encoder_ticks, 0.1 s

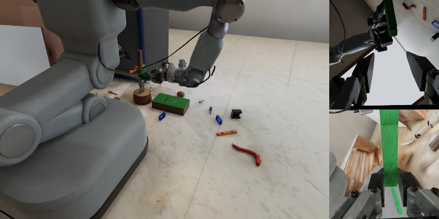R joints 3 15 -103 100 90 4 -61, 169 -135 317, -8 98 -19, 47 -14 -87, 17. L joints -30 -39 115 -109 75 5 -45, 249 -18 388, -19 -96 -22, 60 6 -80, 43. Camera -670 -640 755, 76 33 -56, 40 -92 0
2082,2219,878,3187,3072,2096,1351,17,1709,1602,3356,809,2897,2103,1534,43

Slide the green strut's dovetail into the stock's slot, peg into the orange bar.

2065,2261,890,3180,3099,2130,1326,0,1783,1590,3347,821,2872,2153,1521,42
